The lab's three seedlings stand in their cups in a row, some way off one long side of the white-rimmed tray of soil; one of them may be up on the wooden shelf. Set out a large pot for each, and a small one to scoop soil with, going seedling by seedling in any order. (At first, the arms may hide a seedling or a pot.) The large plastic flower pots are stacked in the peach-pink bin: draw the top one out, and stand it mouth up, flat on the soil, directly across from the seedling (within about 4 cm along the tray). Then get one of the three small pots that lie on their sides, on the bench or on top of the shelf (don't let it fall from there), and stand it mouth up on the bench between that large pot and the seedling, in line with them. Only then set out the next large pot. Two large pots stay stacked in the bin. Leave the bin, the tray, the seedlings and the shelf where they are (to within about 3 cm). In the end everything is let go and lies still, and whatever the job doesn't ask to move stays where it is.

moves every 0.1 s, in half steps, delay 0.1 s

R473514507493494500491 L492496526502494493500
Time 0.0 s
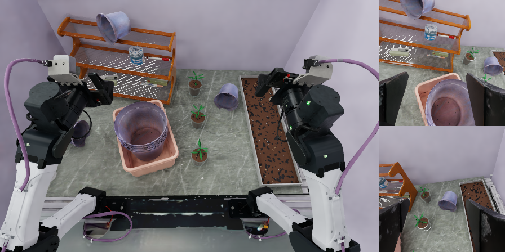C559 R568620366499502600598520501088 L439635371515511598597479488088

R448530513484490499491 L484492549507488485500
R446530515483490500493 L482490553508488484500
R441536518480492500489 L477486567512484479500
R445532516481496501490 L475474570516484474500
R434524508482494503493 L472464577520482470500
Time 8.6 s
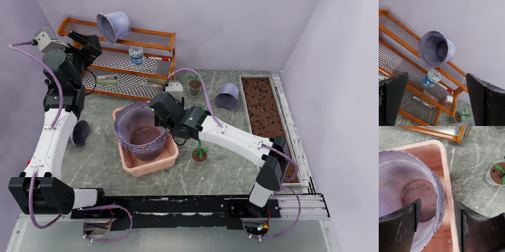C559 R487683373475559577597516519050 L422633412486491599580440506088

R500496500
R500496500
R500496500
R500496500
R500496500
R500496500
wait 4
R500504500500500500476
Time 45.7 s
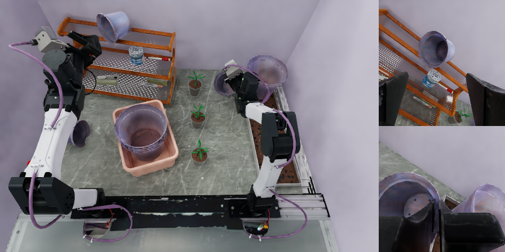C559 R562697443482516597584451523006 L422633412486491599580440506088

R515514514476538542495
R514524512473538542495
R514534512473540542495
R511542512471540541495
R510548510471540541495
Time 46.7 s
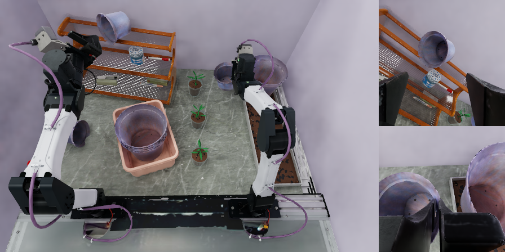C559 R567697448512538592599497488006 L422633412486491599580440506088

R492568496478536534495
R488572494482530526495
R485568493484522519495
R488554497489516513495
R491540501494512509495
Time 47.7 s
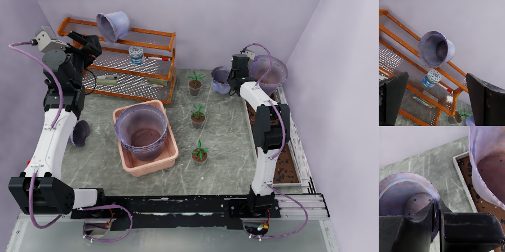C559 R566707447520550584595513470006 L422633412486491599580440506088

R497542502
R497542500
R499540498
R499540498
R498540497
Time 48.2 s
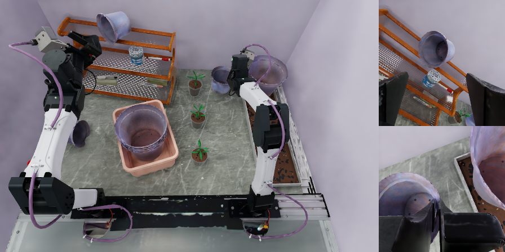C559 R565707448520550585594513470006 L422633412486491599580440506088

R498540497
R498540497
R499540498
R499540498
R498536497
R496528498
R497522500
R497522500
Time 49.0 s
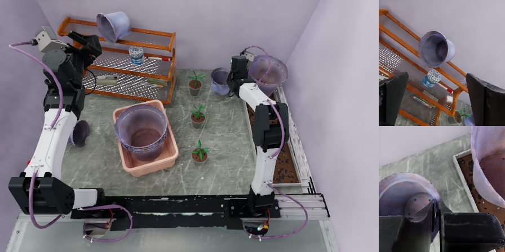C559 R566709448520550584594513469006 L422633412486491599580440506088

R497522500
R497522500
R497522500
R497522500
R496522498
R498518497
R499508498
hold
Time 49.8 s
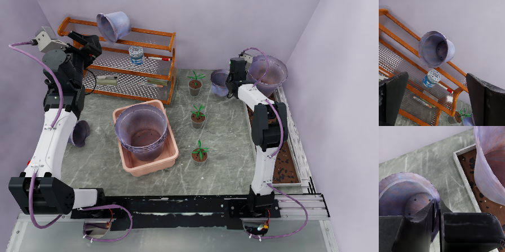C559 R565713448521551583594512469006 L422633412486491599580440506088

R501496502
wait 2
R501504502
R500510500500500497496
R500518500
R500526500
R500528500
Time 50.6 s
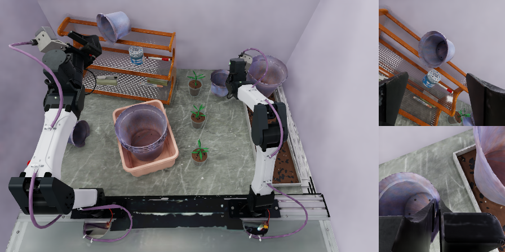C559 R565714448522550584594512468006 L422633412486491599580440506088

R500524500
R500514500
R500504500
R500500500500498497536
R500500500499498498536
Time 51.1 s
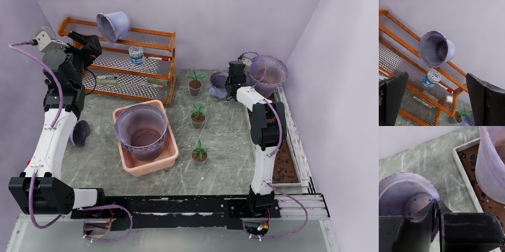C559 R565717448522551584594512468010 L422633412486491599580440506088

R500502500499498498529
hold
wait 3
R499470488
R496438478
R483402460
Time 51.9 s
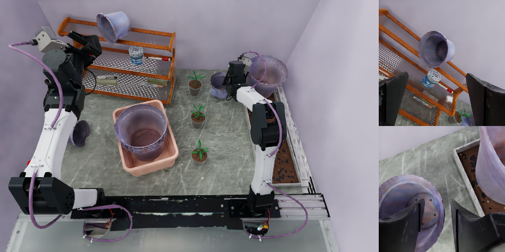C559 R565717447522552583594511468040 L422633412486491599580440506088

R471358447499498498500
R473358460
R453356450507498502500
R442378434502498503500
R435410421494498502505
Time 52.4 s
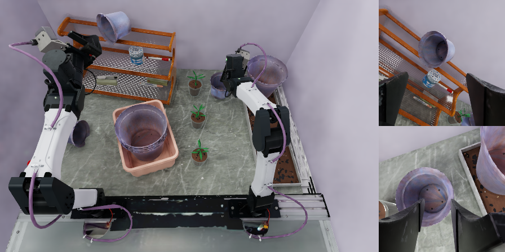C559 R557701440519552583595510471040 L422633412486491599580440506088

R431418422494496502505
R440418428
R469430448
R471430447501504504500
R467428445501502504500
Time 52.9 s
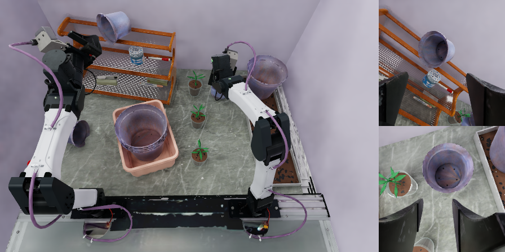C559 R543695428515557581597508476045 L422633412486491599580440506088

R454424434501500504500
R463426446
R464426444505500504505
R468430442504500505505
R459430433
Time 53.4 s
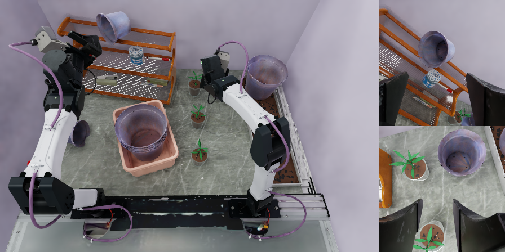C559 R533691420512559580597508479049 L422633412486491599580440506088

R467434445504500505500
R466430443505500506500
R472432441504500505500
R463432433
R471436444505500504500
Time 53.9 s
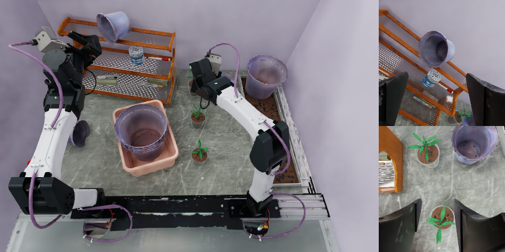C559 R522686410508560580598509483049 L422633412486491599580440506088

R470436438504500505500
R476438436504500505500
R468434429504500505500
R478440442506500505500
R475440439505500506500
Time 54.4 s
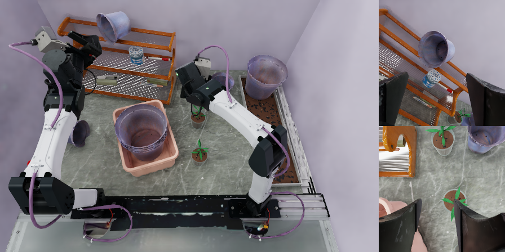C559 R511682399503561580599510489049 L422633412486491599580440506088

R480442438504502505500
R471440430504500505500
R479446441505500504500
R481454440504500505500
R485458439502500503500
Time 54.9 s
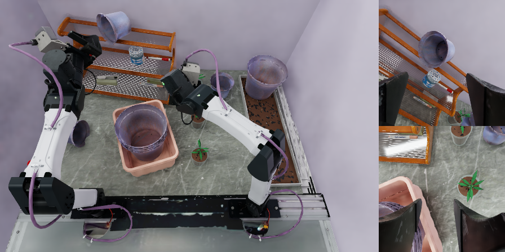C559 R501678388497560580599512495049 L422633412486491599580440506088

R474452430504500505500
R480452443505500504500
R479462441505500504500
R483476443504500502500
R474480434502498503500
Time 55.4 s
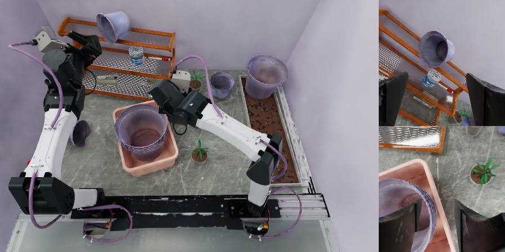C559 R493675378492559580599514499049 L422633412486491599580440506088

R482480449
R489502461
R497520480503504500500
R498534484
R503528488
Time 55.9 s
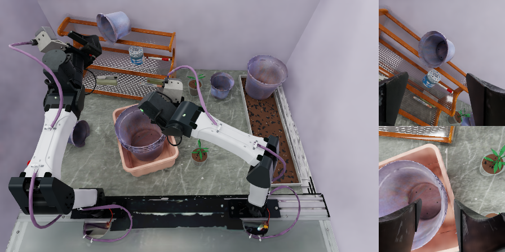C559 R487679369489560579599515503049 L422633412486491599580440506088

R504516495504504502500
R509510506505504504500
R514516509505506504500
R516510508505506504500
R516494508506506505500
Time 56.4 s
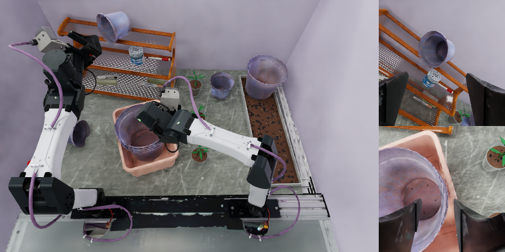C559 R485687368489561579599514503049 L422633412486491599580440506088

R517486510506506505500
R519486509506506505500
R520490507505506504500
R522492506504504502500
R522486506504504502500
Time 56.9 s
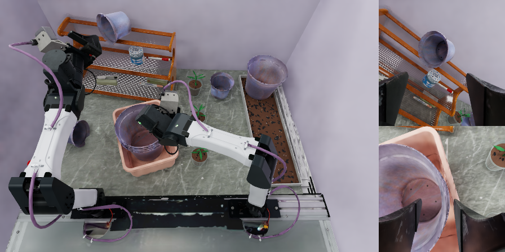C559 R484690368488560579599515503049 L422633412486491599580440506088

R521480505505504504500
R520476503505504504500
R521474502504504502500
R522472503504504502500
R522474503504504502500
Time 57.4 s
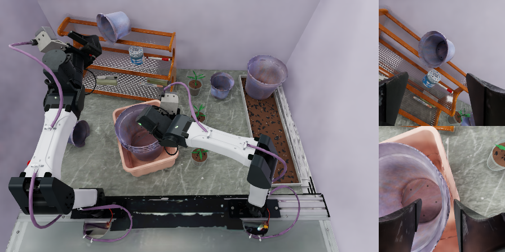C559 R484691368488560579599516504049 L422633412486491599580440506088

R522474503504504502500
R521474502504504502500
R524474502504504502500
R524474502
R524474502503504500500
R524474502
R523476501
R524474502
R524476502
R524476502
R524476502
R524474502
R523474501
R521478502
R521482502
R521484502
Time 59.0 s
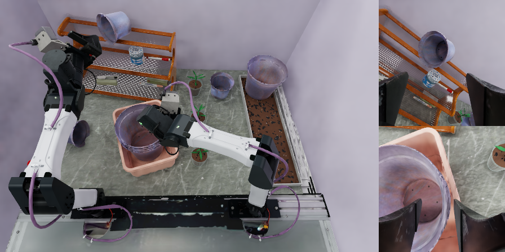C559 R484690368487559580599517504049 L422633412486491599580440506088

R521484502
R521484502
R521484502
R521484502
R521480502
R520474500
R513478501
R508482501
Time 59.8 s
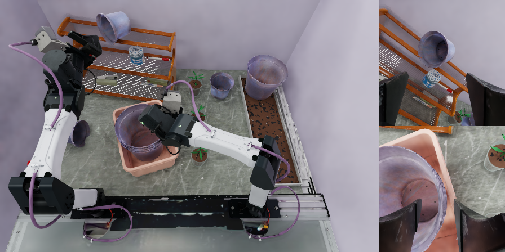C559 R486689368488559580599515503049 L422633412486491599580440506088

R502484503
R501482504
R500482503
R500482503
R500480503
R498480504
R498482504
R498480504
R498482504
R498482504
R498482504
R498482504
R498482504
R498482504
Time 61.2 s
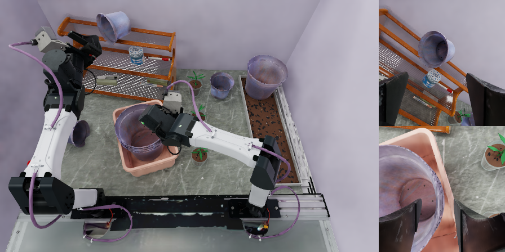C559 R487688368489559580599515503049 L422633412486491599580440506088

R500488503
R501494502
hold
hold
R503504500500500500477
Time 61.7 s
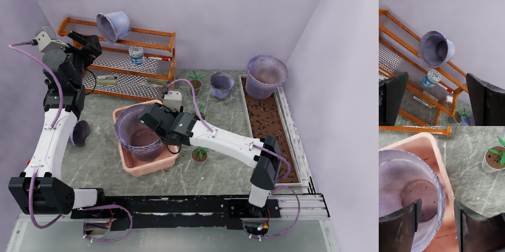C559 R487687368489559580599516502049 L422633412486491599580440506088

R500508500500500500477
R500508500500500500460
R500508500500500500472
R500508500500500500483
R500508500
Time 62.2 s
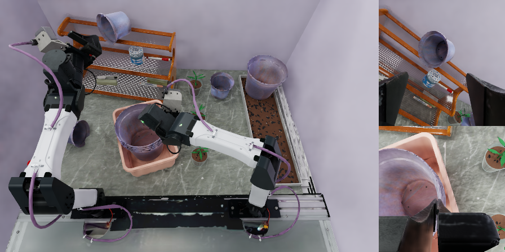C559 R486687368489559580599516502002 L422633412486491599580440506088

R500508500
R500508500
R500490500
R500470500
R504438499502500503499
R506408498504500505499
R512388493506500508499
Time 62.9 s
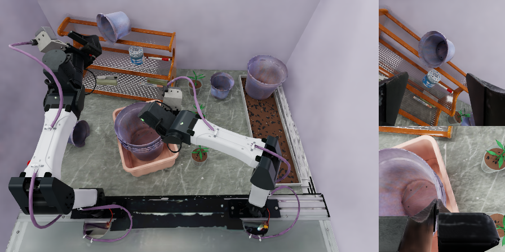C559 R487680368488558581598517503002 L422633412486491599580440506088

R517378490507502510499
R527378486508502511499
R533376481509500513499
R533388481509500513499
R533396481509500513499
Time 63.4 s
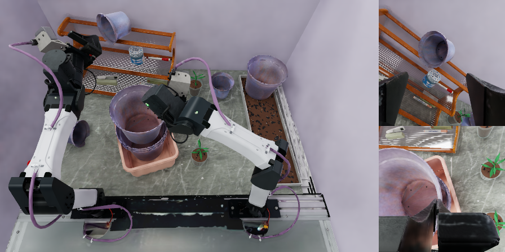C559 R490657367484552584596526503002 L422633412486491599580440506088

R522428486507500510499
R512460489
R503486490
R495494494
R491492494
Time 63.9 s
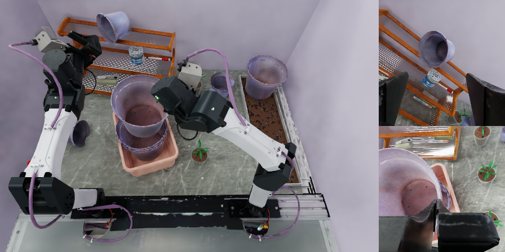C559 R494649366483549585596529502002 L422633412486491599580440506088

R489490495
R489490495
R489490495
R489490495
R489490495
R489490495
R489490495
R490490497
R490490497
R493494500
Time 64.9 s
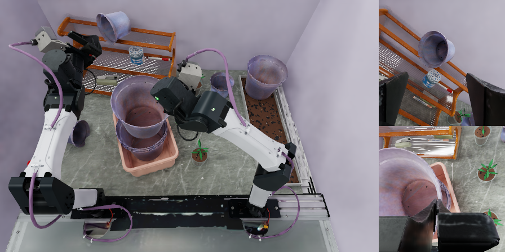C559 R494649365482549585596529503002 L422633412486491599580440506088

R494496502
R494498502
R494498502
R494500502
R494500502
R494502502
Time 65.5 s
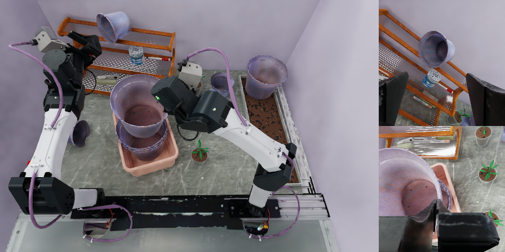C559 R494648365482548586595530503002 L422633412486491599580440506088

R494502502
R494502502
R494502502
R494502502
R524496505498504497499 L503506520506500491495
R553488508494508492499 L502510540511502485495
R558488508494508492499 L503512545511502482500
R576492509492512489499 L505520554513502478495
R589504510489514485499 L504522556517502475495
R604502506488516484499 L505516561522502472500
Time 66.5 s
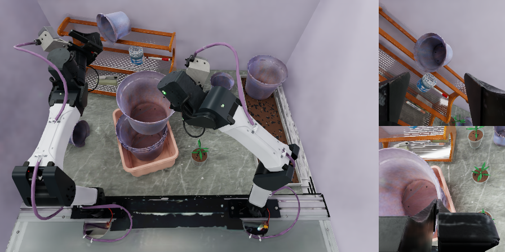C559 R501646367488550585596527498002 L422635419486487598574433502080

R583496501490512490499 L503510545518502477500
R586492499492516493499 L503510542518502477495
R589496500492518496499 L504506539521502475495
R602502504491524494499 L505506548524504472500
R584504503492520496499 L504514539516502478500
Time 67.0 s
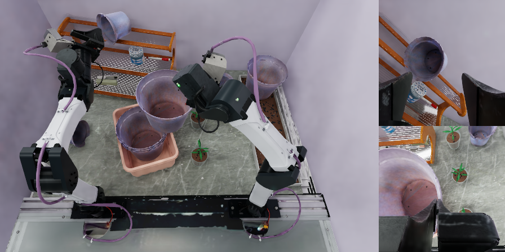C559 R517644369499553585597522487002 L422637428485479597564424494075

R584512503492524496499 L502518536515502479495
R584522503491528494499 L503508528516502481495
R592530507490532493499 L503504528517502480500
R604534510491538491499 L504512529516504481500
R609534510492542493499 L506514528514504482500
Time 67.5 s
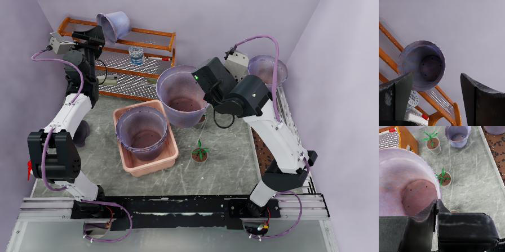C559 R532645371513556582594521471002 L422640435483474595556418488071

R598530505495538496499 L505506521514502485500
R597532504496540498499 L505500511510502490500
R597536504496542498499 L505494504508502494500
R585534505496538495499 L507492500506502495500
R588534505498540497499 L506496501
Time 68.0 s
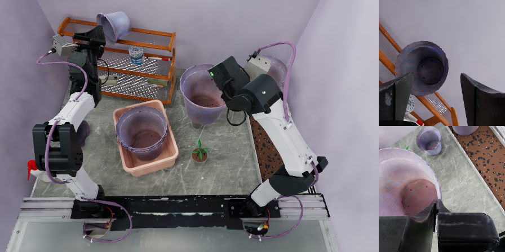C559 R549649373532557576584520450002 L421641437482471594551416484071

R592538504496542495499 L507500502
R586536502496538498499 L507502502
R588534502499540498499 L507504502
R587536501499540498499 L507504502
R577534501499536498499 L507504502
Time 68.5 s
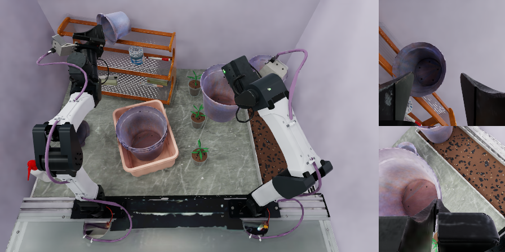C559 R563654375548558566571519432002 L421641437482470594551416483071

R582536500500540497499 L507506502
R583540499500540497499 L507504502
R578538498500538497499 L507504502
R584538496500540497499 L507504502
R584540496500540497499 L507504502
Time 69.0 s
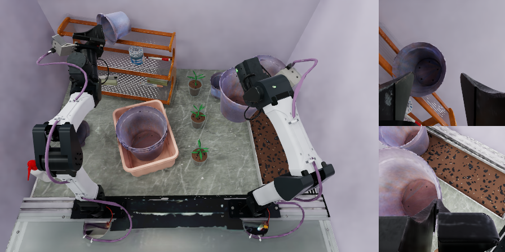C559 R578660375562558553554518418002 L421641437482470594551416482071

R575540495499538498499 L507506502
R581544493499540498499 L505504504
R581546493500540497499 L505506504
R577550493498536497499 L502508503
R580554491498538497499 L502506503
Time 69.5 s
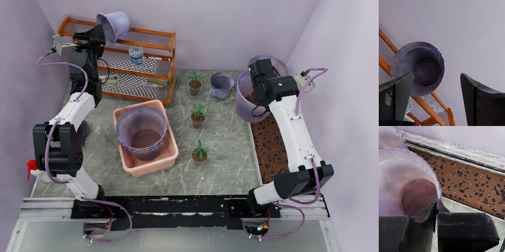C559 R592667375572558537533519407002 L422640437482469593550415482071

R577556493498536497499 L502506503
R575560495498536497499 L502506503
R555548494495526496499 L502506503
R543548501496522495499 L502506503
R534550505495518496499 L502506503
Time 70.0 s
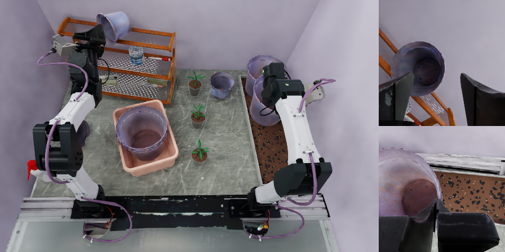C559 R604673375578558525516521403002 L422641437482469594550415482071

R535556504495518496499 L501504502
R534554502493516498499
R529546499493514498499
R519540496495510496499
R514540495492508496499
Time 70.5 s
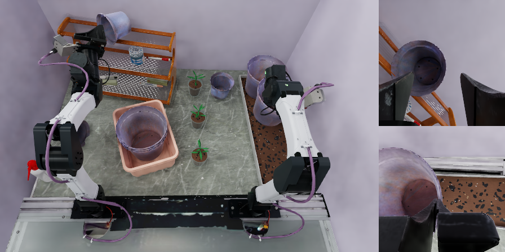C559 R607678377579558521510522403002 L422641438482470594550415482071

R513544491492506496499
R512540489492506496499
R512540489492506496499
R511534487492506496499
R511526487493506498499
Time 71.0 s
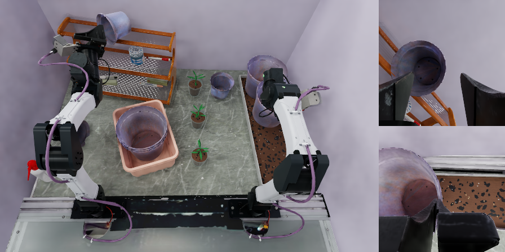C559 R607683377579558521510521403002 L422641438482470594550415482071

R512522486492506496499
R511520485492506496499
R511520485492506496499
R511520485492506496499
R511520485490506497499
R510520483490506497499
R510520483490504497499
R510520483490504497499
R510520483490504497499
R510520483490504497499
R511520482490504497499
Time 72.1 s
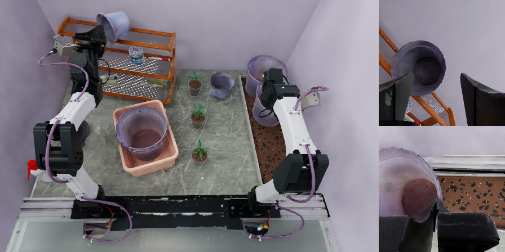C559 R607684378579557521510522403002 L422641438482470594550415482071

R510516483490504497499
R509512486493504498499
R509510486493504498499
R509510486493504498499
R509510486493504498499
R508510487493504498499
R508510487493504498499
R508510487493504498499
R506510488493504498499
R506510488493504498499
R506510488493502498499
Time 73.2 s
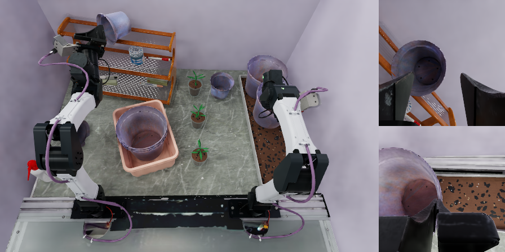C559 R608684377580557519509521403002 L422641438482470594550415482071

R505510489494502499499
R504510492494502499499
R502506493
R502506493
R502506493
R504514492
R506524491
R507534490
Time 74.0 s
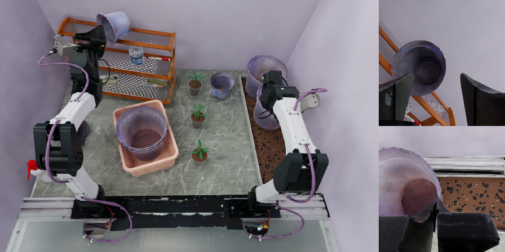C559 R608687376580557518509518402002 L422641438482470594550415482071

R507536492
R505530496 L509498523497502500500
R502524499 L520496547494504499500
R501516502 L528490569494506499500
R501510502 L531482579497506500500
